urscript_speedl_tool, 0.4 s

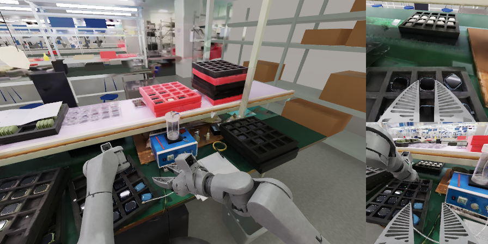R -83 491 416, -68 47 56, 64 0 77, 69. L -383 612 559, -45 71 54, 77 0 64, 34. Base. Camera 671, 0 51 86, 100 0 0

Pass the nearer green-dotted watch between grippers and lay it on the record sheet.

speedl(in_tool([0.010, -0.006, 0.001, 0.01, 0.02, 0.00]), a=5) # right
rq_move(107) # right
speedl(in_tool([0.000, 0.000, 0.000, 0.00, 0.00, 0.00]), a=5) # left
rq_move(180) # left
set_base([0.000, 0.000, 0.000])
